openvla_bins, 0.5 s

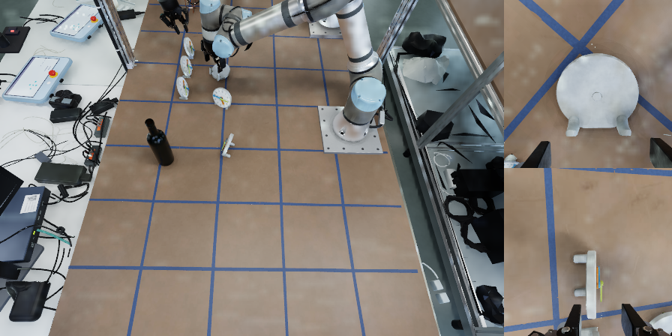R -327 -644 1339, 23 50 84, 97 -10 -21, 40. L -177 -470 1323, -8 45 89, 66 69 -29, 88. Camera 1008, 4 -48 -88

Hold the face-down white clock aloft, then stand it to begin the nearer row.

128 128 128 128 128 128 116 128 129 129 128 128 129 254
